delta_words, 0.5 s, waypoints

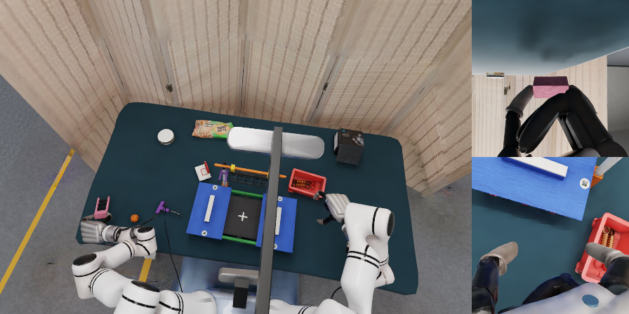R 328 1043 329, -39 91 13, -7 -17 98, 74, tips 13 82 137, 5 146 152, -8 77 94, -25 82 78, -43 75 77. L -520 1146 330, -12 42 90, -99 0 -13, 47, tips 22 90 125, 44 129 144, 34 76 79, 51 74 70, 61 80 51. Camera 1205, 2 89 46, 100 -2 0

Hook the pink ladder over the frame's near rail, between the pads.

R right 0 open 6t500501500i500499500 L right 102 up 88 away 108 tipaway 8 cw 30 tipleft 7 close 47t500500500
